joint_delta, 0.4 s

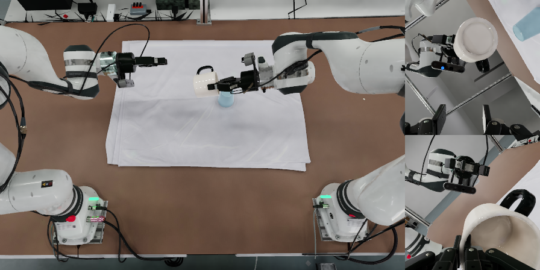R joints 36 9 2 -133 113 125 -100, 398 -13 252, 2 97 -26, 72 -19 -66, 8. L joints 6 17 -19 -130 -98 102 -89, 497 167 278, 3 -100 0, 56 2 -83, 50. Camera -110 17 1029, 37 1 -93, -1 -100 -1

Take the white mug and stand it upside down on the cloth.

R501545508538590418414492 L496521497531518504382500
